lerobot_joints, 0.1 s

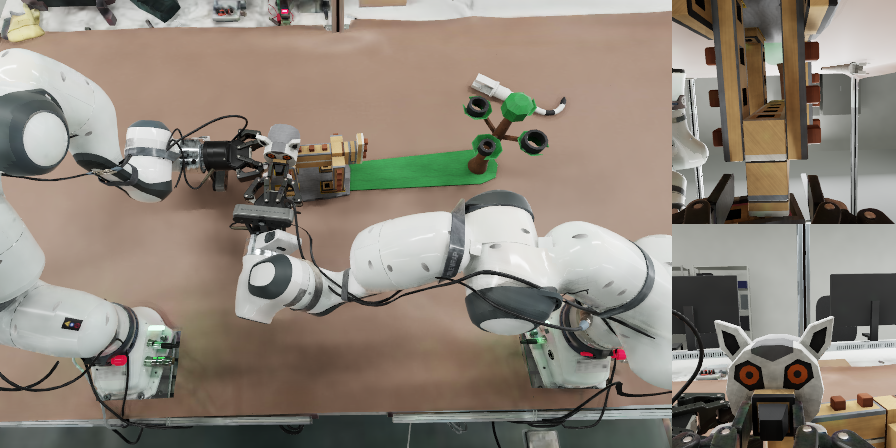R joints 75 56 11 -76 -97 85 132, 354 153 197, 99 -11 -2, -11 -99 0, 30. L joints -13 25 0 -137 -101 98 -15, 425 173 154, 4 -100 -2, 100 4 2, 53. Camera -94 18 1032, 35 1 -94, -1 -100 -1
{"right_j1.pos": 75.4, "right_j2.pos": 55.5, "right_j3.pos": 10.8, "right_j4.pos": -75.6, "right_j5.pos": -96.8, "right_j6.pos": 85.2, "right_j7.pos": 131.7, "right_grip.pos": 35, "left_j1.pos": -12.8, "left_j2.pos": 25.0, "left_j3.pos": -0.3, "left_j4.pos": -137.2, "left_j5.pos": -100.7, "left_j6.pos": 98.5, "left_j7.pos": -14.8, "left_grip.pos": 62}

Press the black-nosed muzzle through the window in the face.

{"right_j1.pos": 75.4, "right_j2.pos": 55.5, "right_j3.pos": 10.8, "right_j4.pos": -75.6, "right_j5.pos": -96.8, "right_j6.pos": 85.2, "right_j7.pos": 131.7, "right_grip.pos": 0, "left_j1.pos": -11.5, "left_j2.pos": 29.5, "left_j3.pos": 1.0, "left_j4.pos": -128.4, "left_j5.pos": -91.5, "left_j6.pos": 94.9, "left_j7.pos": -20.2, "left_grip.pos": 17}
